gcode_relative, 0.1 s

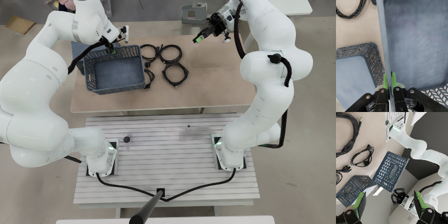R 500 -186 271, -46 79 -39, -69 -4 73, 82. L 474 261 261, 16 2 -99, -98 -12 -17, 7. Camera -189 -27 988, 37 0 -93, -4 -100 -2

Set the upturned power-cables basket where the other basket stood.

T1 G91 G1 X2.4 Y-1.5 Z-0.5 A1.2 B1.3 C-1.2 S82.4
T2 G91 G1 X2.2 Y-12.0 Z6.3 A0.2 B-0.4 C0.3 S0.0
